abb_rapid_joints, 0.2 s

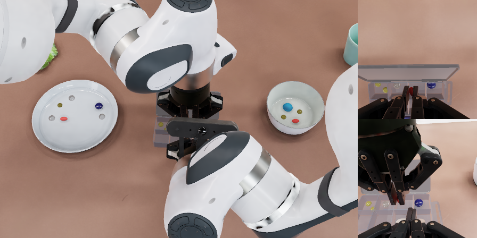R joints 34 44 28 -109 -101 123 138, 446 -15 29, 79 -4 -62, -5 -100 0, 1. L joints -38 47 -12 -88 11 133 -50, 483 9 36, 0 0 -100, -5 -100 0, 10. Camera -3 -6 854, 51 4 -86, 5 -100 -2
T_ROB_R: MoveAbsJ [34.4,43.5,27.6,-109.4,-100.7,122.8,137.6], vmax, fine, tool0;
T_ROB_R: g_MoveTo 1.4;
T_ROB_L: MoveAbsJ [-38.5,46.8,-11.8,-87.7,11.3,132.7,-50.2], vmax, fine, tool0;
T_ROB_L: g_MoveTo 9.9;

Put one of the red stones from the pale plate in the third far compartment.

T_ROB_R: g_MoveTo 0.4;
T_ROB_L: g_MoveTo 23.0;
